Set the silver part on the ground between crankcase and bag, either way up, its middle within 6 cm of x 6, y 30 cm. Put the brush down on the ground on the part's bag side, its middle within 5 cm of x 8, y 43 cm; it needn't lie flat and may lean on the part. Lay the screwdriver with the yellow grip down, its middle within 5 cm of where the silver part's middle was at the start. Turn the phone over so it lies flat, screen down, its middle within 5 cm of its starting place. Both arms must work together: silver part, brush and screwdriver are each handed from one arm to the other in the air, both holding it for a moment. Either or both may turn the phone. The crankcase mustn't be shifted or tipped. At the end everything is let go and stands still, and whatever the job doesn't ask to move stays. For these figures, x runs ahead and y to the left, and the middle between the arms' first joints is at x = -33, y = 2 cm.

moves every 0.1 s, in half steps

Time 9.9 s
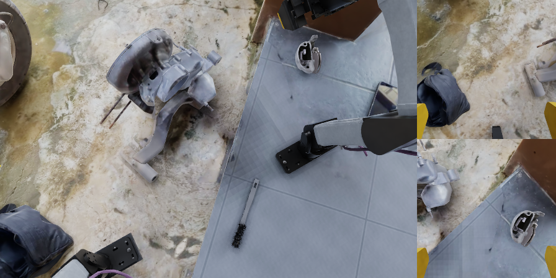C575 R554628360479590539587499549093 L386628268480589540588498547093

R518518504497508498500
R535536508494516499500
R554554512490524496500
R563556516493528496500
R564552519498530496500
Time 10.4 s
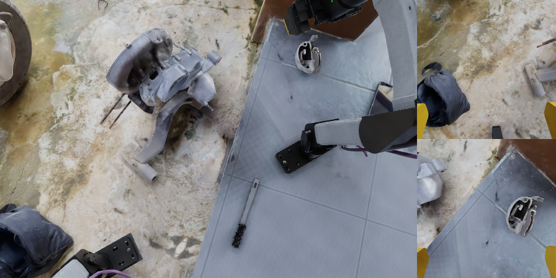C575 R562638362485593532592501539093 L386628268480589540588498547093

R547532515502522497500
R547532515504524498500
R550536515504526498500
R561550515500532496500
R548536514502526497500
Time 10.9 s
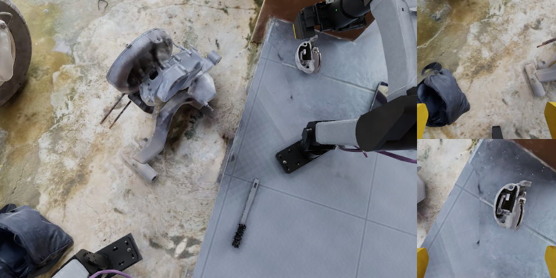C575 R572649363492595529597501523093 L386628268480589540588498547093

R538532514502522497500
R531532515504520498500
R531538510501520498500
R530534509499518497500
R526524511501516498500
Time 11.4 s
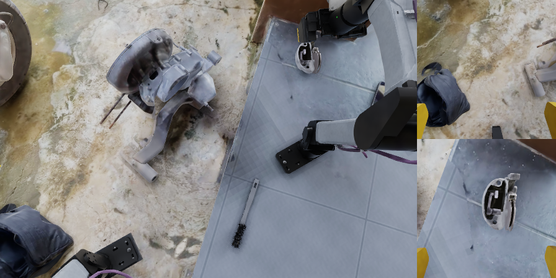C575 R577656364495596529599501513093 L386628268480589540588498547093

R521520511501514498500
R519522507499512497500
R517522506497512498500
R516522505497510498500
R516518505497510498500
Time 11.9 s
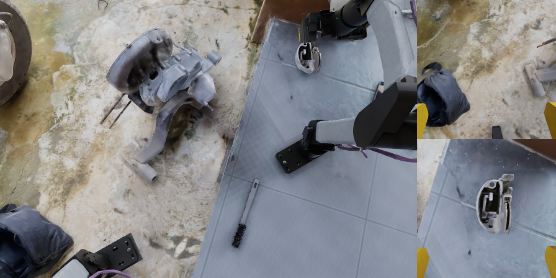C575 R579659365497596529600501508093 L386628268480589540588498547093

R513518501497508498500
R513518501497508498500
R512516500498508499500
R512512500498506499500
R509508501499506497500
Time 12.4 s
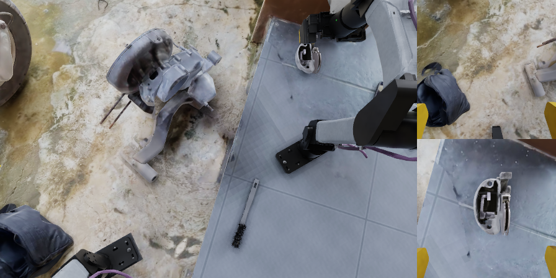C575 R579661365497596528600501507093 L386628268480589540588498547093

R509506501
R507506500
R506506499
R506504499
R504502500
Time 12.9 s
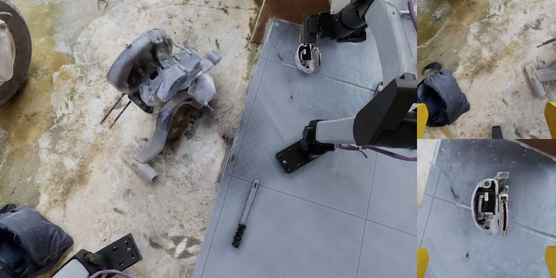C575 R580661365498596528600500505093 L386628268480589540588498547093

hold
hold
hold
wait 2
R502524504488500500500
R502550508477500500500
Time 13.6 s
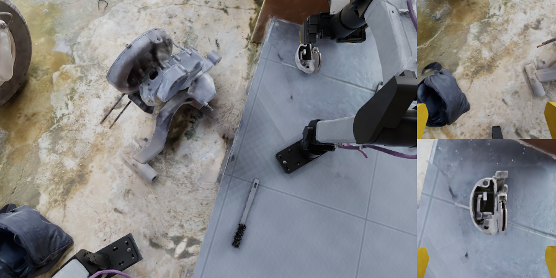C575 R581664366499597525600500504093 L386628268480589540588498547093

R502574508465500499500
R503580507462500500500
R503562507471500498500
R500556507482498498500
R500550507491498499500
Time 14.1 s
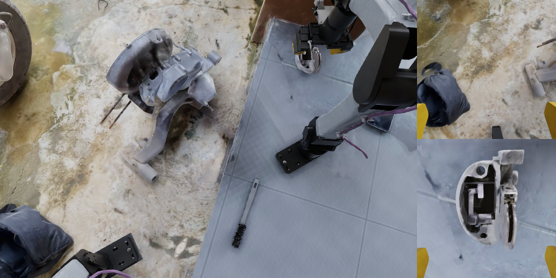C575 R581680366499600503600501504093 L386628268480589540588498547093

R499550506494498499500
R497552498491498499500
R498548496491498499500
R496532495
R496526495
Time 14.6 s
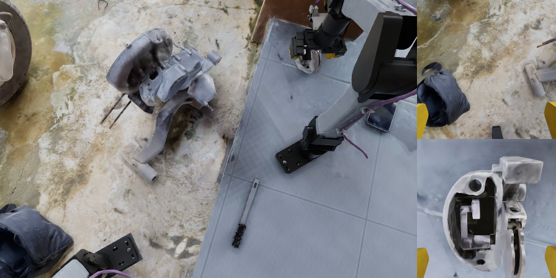C575 R582689368500600500600500504093 L386628268480589540588498547093

R497522493
R496524491
R495524490
R495522490
R495518490
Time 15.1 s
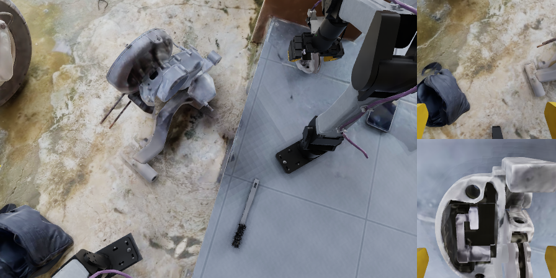C575 R582692367500600501600500504093 L386628268480589540588498547093

R495516490
R495514490
R496510488
R496508488493498500500
R496506488493498500500
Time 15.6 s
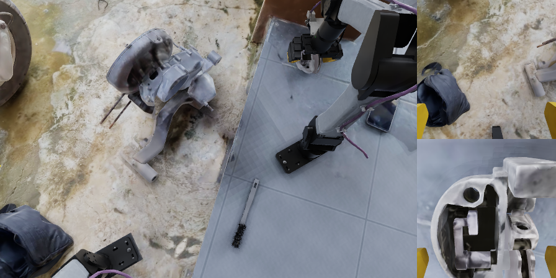C575 R582694367500600501600500504093 L386628268480589540588498547093

R496504488493498500500
R495504490
R496502491
R496502491
R498500492
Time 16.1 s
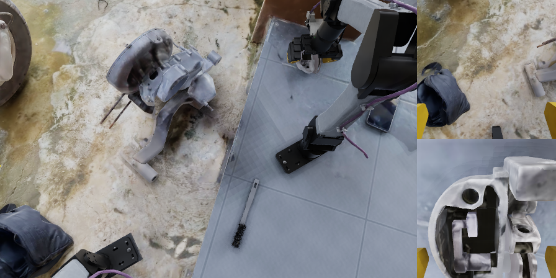C575 R582694367500600500600500504093 L386628268480589540588498547093

R498500492
R498500492
R498500492
R498500492
R497500493
R499500494
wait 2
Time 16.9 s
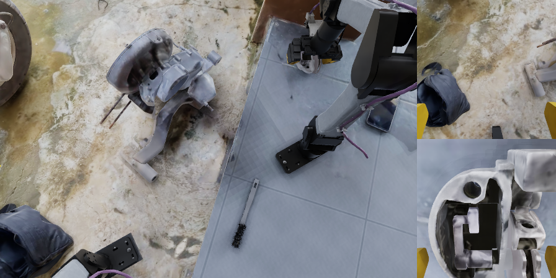C575 R581694366500600498600500504093 L386628268480589540588498547093

hold
hold
R499500502502500501460
R500500500502500501460
R500500500502500501460
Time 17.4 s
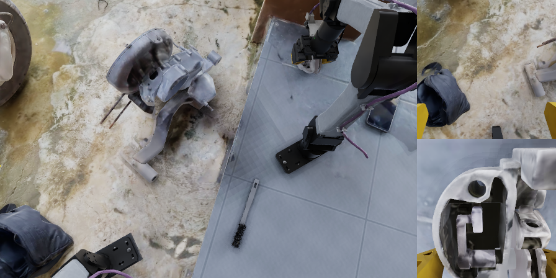C575 R581694366500600498600500504065 L386628268480589540588498547093

R502500501502500501460
R499500502502500501460
R499500502502500501460
R499470502 L516500501504504500500
R499440502 L531500500508506503500
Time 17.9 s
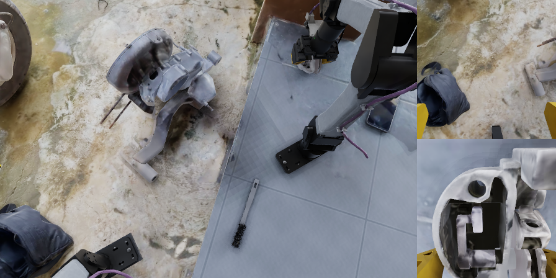C575 R581694366500600497600500504065 L386629267481590540588498547093

R499410502 L543498499512510503500
R499404509 L538488503516508505500
R490388515515498502490 L538482507519510507500
R480382506520496506490 L542486512520510506500
R473374495520494510490 L549490512521514504500
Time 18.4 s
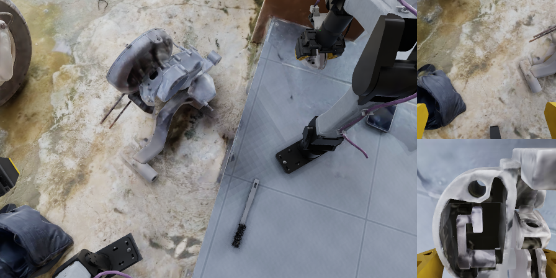C575 R581683364499600496600501504065 L395630266482588545591498541093

R473396497516494508490 L536488511520510503500
R462402493520492513490 L535486512522510502500
R450406485523488517490 L540486515522512502500
R440396479527484521490 L552488516525516501500
R450408485525488520490 L540484515523512500500
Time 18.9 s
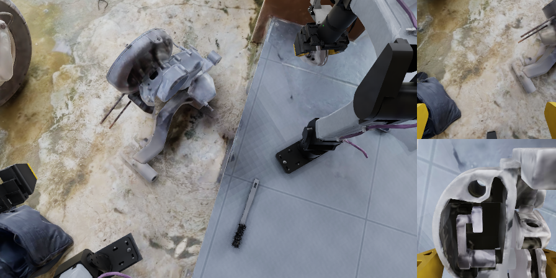C575 R574669358493600503599507511065 L403630265483583553594497534093

R447410483527486521490 L541484514523512500500
R442410483528484522490 L543484515526514500500
R433400479532480525490 L552488516526518500500
R446412488528484522490 L538484514524514499500
R446412485529484525490 L540480515526516500500
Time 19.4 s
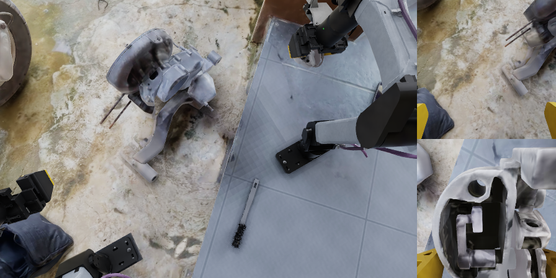C575 R566661353484598508597514518065 L410630265487578561596495527093

R442408483532482527490 L544482516527516498500
R433400479538478531490 L554486515529520499500
R427392473540474534490 L561482512532524499500
R426390471542474535490 L561480512534524498500
R430396475540476534490 L555478513533522497500
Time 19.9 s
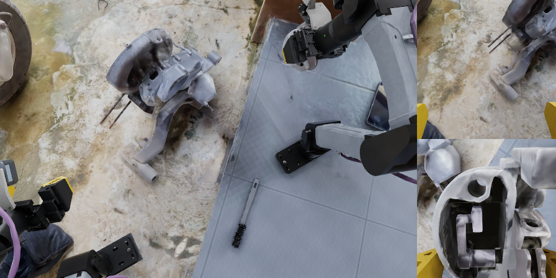C575 R557651345471594516592523531065 L420631264495570571599494514093

R427396473540474537490 L558476513534524495500
R425394472543472541490 L561476515536528494500
R434402480539476539490 L555476513532524494500
R432402474540474542490 L562474510538528493500
R426402471539470543490 L569470510540532492500
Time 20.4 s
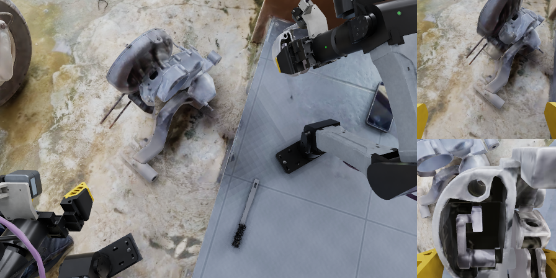C575 R548643337456587521583530547065 L431632263509560580600491496093

R419406464540464549490 L579472505544538490500
R417408462541462552490 L582466504547540489500
R416418464539460555490 L582464504548540487500
R412426467537458554490 L582460501549540486500
R411428468536456556490 L580458500550538484500
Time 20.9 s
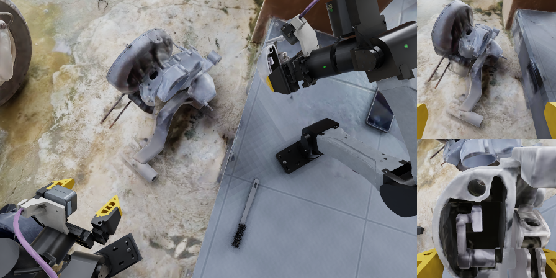C575 R538638325438577515565539566065 L447634261536543583593490465093

R409424469538454559490 L575454500548536483500
R410420467539452562490 L575452497549534481500
R409418464538450564490 L573450496549532481500
R410414463537448566490 L573448493549530479500
R411414461536448567490 L569446491550526477500
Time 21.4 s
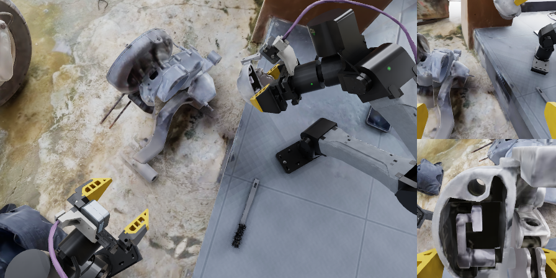C575 R527640315423564500537545581065 L464636258562525575578493438093

R413412458535448569490 L559444492546522475500
R414408453535446572490 L550442491544518475500
R416404450534444573490 L530438497537508478500
R418402446533444575490 L514438500531502481500
R421400441532444577490 L503444502524498484500
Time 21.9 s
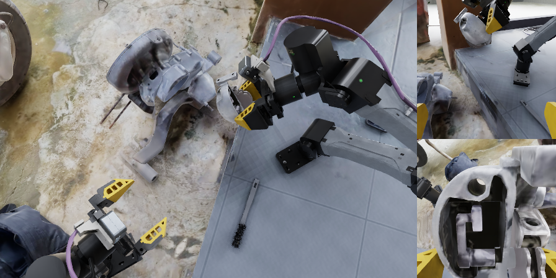C575 R516642305415549479504545589065 L473634257572511569569497428093

R423400438532444577490 L498454503520496487500
R426400437531444578490 L496464502516498489500
R429398437528446579490 L497468501514498492500
R432400436527448581490 L497468501514498492500
R436398432526448582490 L498470499511498493500
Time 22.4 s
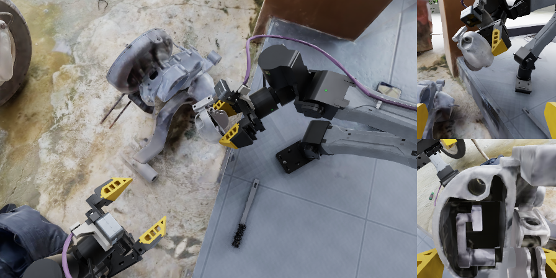C575 R504645293417535456471540587065 L473631257571505570570498429093

R442396431525450584490 L497478501509498494500
R449390435525454584490 L498488499
R458390443522460582490 L497494501
R467390451520466578490
R475394456518472573490 L500504500
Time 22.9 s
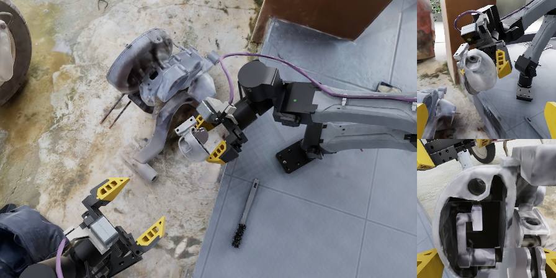C575 R496645283423522441447529580065 L473628257571501570570499429093

R482396461516476569490 L500504500
R486400465515478563490 L500504500
R490404470512480560490 L500504500
R491408473512482557490 L500504500
R494410472512482557490 L500504500
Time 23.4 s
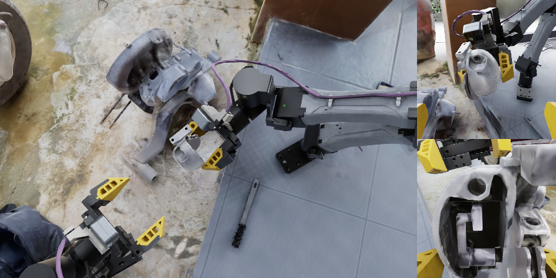C575 R493644279425515435439521576065 L473628257571501571571499429093

R496412476511484554490 L500504500
R498414480510486551490 L500504500
R498414480510486551490 L500504500
R500414481510488549490 L500504500
R502416485509488546490 L500504500
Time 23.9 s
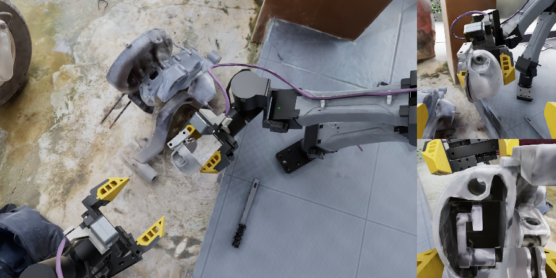C575 R491643277427513433435517574065 L473628257571501571571499429093

R504416486507490545490 L500504500
R505418489507490545490 L501504498
R505418489508490543490 L503504499
R504420490508490543490 L503504499
R503422492508492540490 L500504500
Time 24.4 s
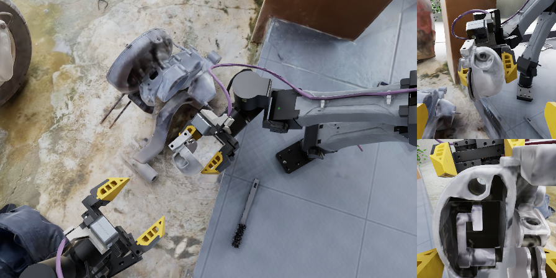C575 R492641276428510431433514572065 L473628257571501571571499429093

R500428493507494538490
R498436496508498533490
R497442498505500529490
R496450502504502524490
R496458502504502519490
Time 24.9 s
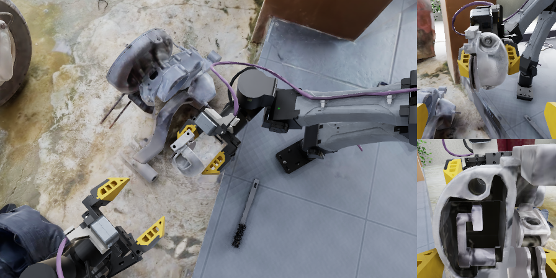C575 R492636275429503430430505571065 L473629257571501571571499429093

R499472502503502514490
R499486502501502506490
hold
R498506503
R498506503
R498506503
R499506502
R498506503
R499506502
R499506502
R499506502
R499506502
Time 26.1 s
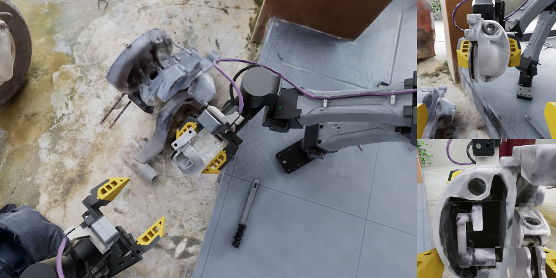C575 R492632275429500430430501571065 L473629257571501571571499429093

R500506500 L518488516
R500504500 L536476532
L555464548
L562438555508500495500
L559404556516498486500
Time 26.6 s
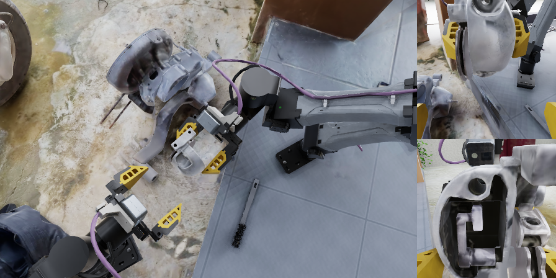C575 R492633275429501430430502571065 L481635264571515569570499428093

L545394545522498480500
L539408539523498479500
L533426535519498481500
L531436533518498483500
L527438529517498485500
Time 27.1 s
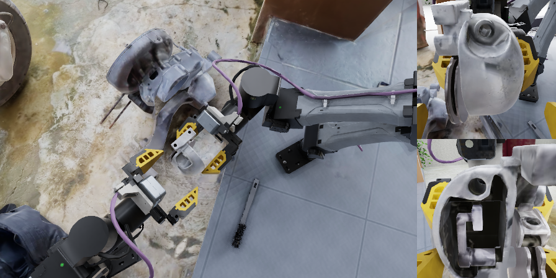C575 R492633275429501430430502571065 L489632271571513569570499428093

L520442522518498483500
L515444517518498483500
L511446512518498483500
L511458512516498486500
L510470511512498489500
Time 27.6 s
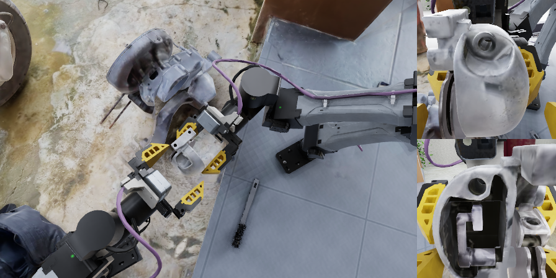C575 R492633275429501430430502571065 L491631274572508569570499428093

L511480509511498490500
L509484508510498492500
L507486507507498493500
L506482506507498493500
L504480505507498493500
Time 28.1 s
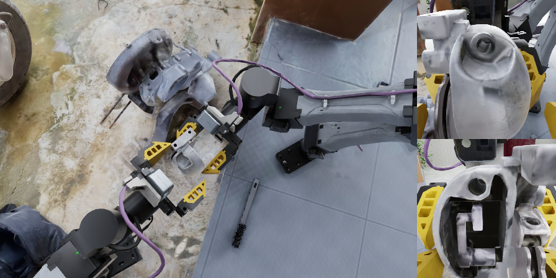C575 R492633275429501430430502571065 L492631275572507569570499428093

L504482505507498493500
L504484505506498494460
L502486504505498496460
L501490503504498498460
L502490501504498498460
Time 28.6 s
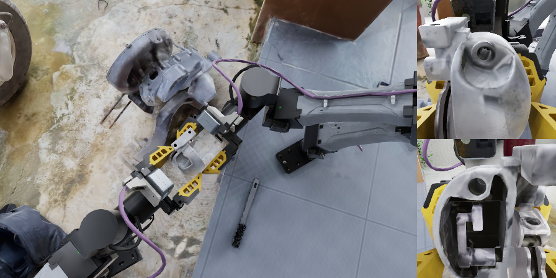C575 R492633275429501430430502571065 L493630275571505570570499429064

L500490500504498498460
L499492502504500498460
L499492502
L499492502
L499492502
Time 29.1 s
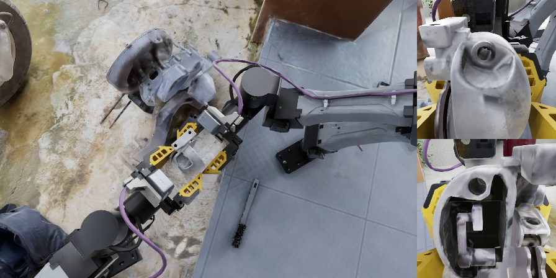C575 R492633275429501429429502571065 L493630275571504570570499429064

L500492500
L500492500
L503492499
L503492499
L500494500
L500494500
L500494500
L500494500
L500494500
L500494500
R497502501500500500529 L500494500
R497502501500500500529 L500494500
R497502501500500500525 L500494500
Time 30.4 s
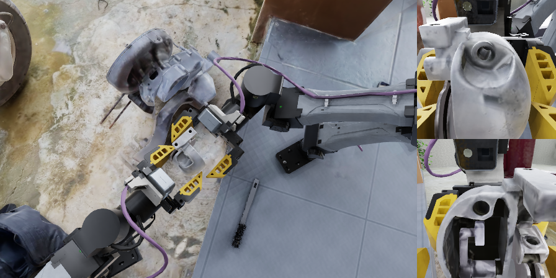C575 R492630276429499430430498571092 L493631276571505571571500429064

R501516498499500494500 L500488496
R501528498497500489500 L499482494
R501530498499498487500 L499482494
R519530514499498487500 L480482478
R538530533499498487500 L462482460501500494490
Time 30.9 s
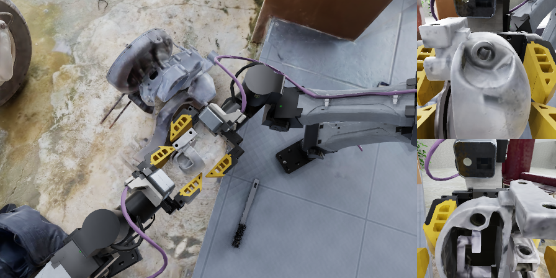C575 R492629277428498431431497572092 L492630274571503570570500429064

R549532538503502483460 L437494454486494492490
R558534532510504480460 L425518458469488493490
R559546504516502475473 L426550479452480494490
R559560489517500468493 L426578498441474496490
R557570477521498463500 L426592513436468497490
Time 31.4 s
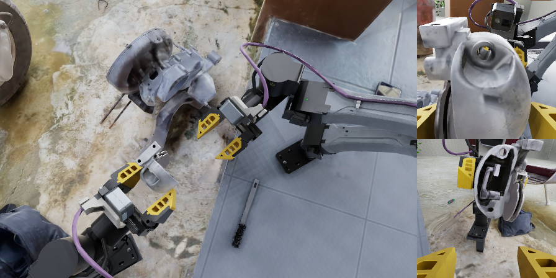C575 R502631281425508435434494575047 L479626267567503574573485434064

R559570471523498463500 L422590520436462497490
R558570463525494464500 L422580520439458495490
R561572458528490463500 L420568518446456492490
R560574460529488461500 L419554520450454490490
R560572460531486462500 L417542519454452490490
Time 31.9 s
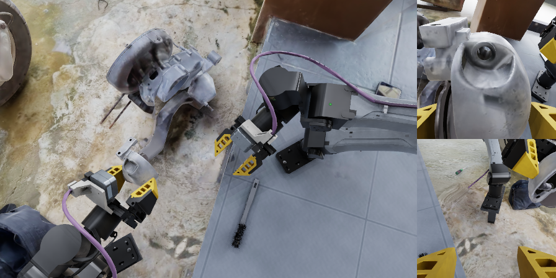C575 R511641273431531434430494571046 L466641271550527582585465460064

R563568459535484463500 L419534520457450490490
R563566459537482464500 L423530518460452489490
R563564464538480462500 L423532518460450489490
R561566470539478463500 L423540518456450491490
R561566474540478462500 L427544515455450493490
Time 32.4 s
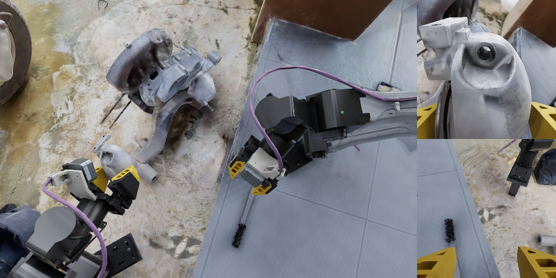C575 R521650263448556435419492558046 L453648275530544585588453493064

R558570475542476460500 L428542514458450492490
R555572480543476461500 L427540511459450493490
R552568485545478462500 L425538510459448493490
R547566492547480466500 L425536510459448493490
R543562496548480469500 L426536508459448493490
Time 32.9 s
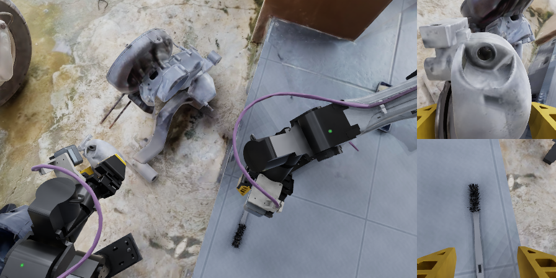C575 R529662256473580446409497542046 L441656280510562577582451529064

R536554503542484474500 L427538507459448493490
R529544511537488478500 L427542504458450495490
R524526515524494484500 L428540502458450495490
R518514513516496489500 L427540499457450494490
R519508512509498489500 L429542496457450494490
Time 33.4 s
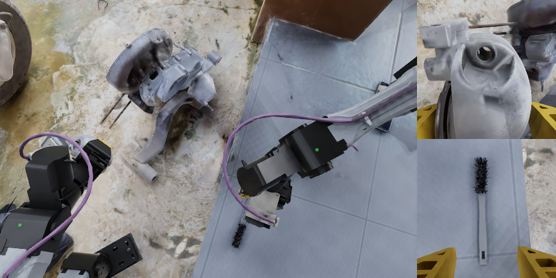C575 R531669256481589459407497536046 L429664285496578563566455560064

R518504509506498490500 L430546494454450495490
R519504507505496489500 L433550491452450494490
R519504507505496489500 L432552488450450493490
R518504504504496490500 L432552484450450493490
R514504504503498492500 L434552480450450493490
